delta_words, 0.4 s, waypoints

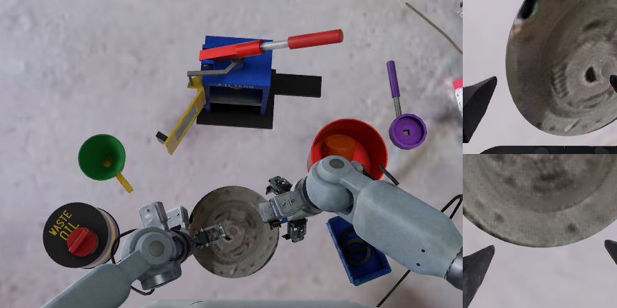R 99 1313 117, -28 95 -10, -34 0 94, 101. L -59 1300 59, 29 95 11, 89 -31 33, 101. Camera 1329, 0 98 19, 100 0 0

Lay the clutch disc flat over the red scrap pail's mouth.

R left 12 down 12 near 6 tipaway 0 open 1 L right 14 down 11 away 4 tipaway 0 open 1
